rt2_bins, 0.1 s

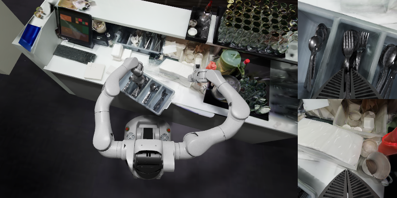R 608 -349 213, 42 0 -91, -1 -100 -1, 0. L 594 89 105, 8 0 -100, -27 -96 -2, 13. Camera -49 8 1393, 37 -1 -93, 2 -100 1

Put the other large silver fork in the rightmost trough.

0 128 128 128 128 128 128 255 128 128 127 128 128 128 230
